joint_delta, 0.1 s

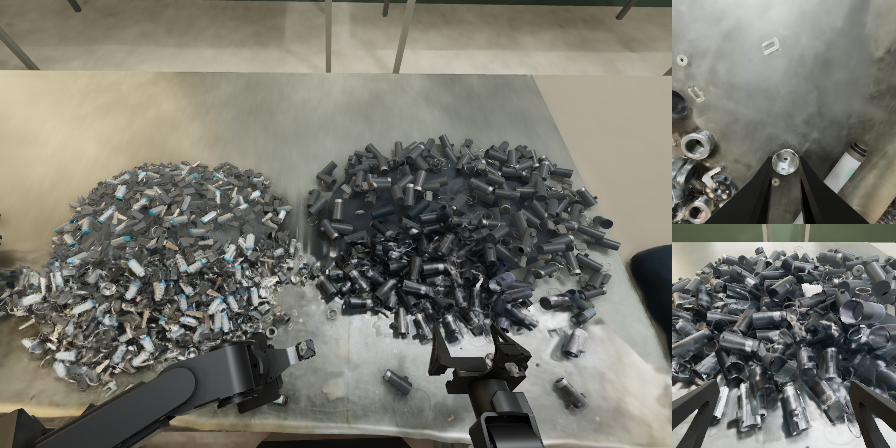R joints 5 4 -1 -105 -5 -1 32, 437 -226 97, 93 0 -38, -1 -100 0, 99. L joints 48 -35 -79 91 51 -15 -66, 383 118 20, 5 -16 -98, -95 -32 0, 20. Camera 361 13 646, 46 -3 -89, -1 -100 2

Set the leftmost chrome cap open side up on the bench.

L500500500499499499501490
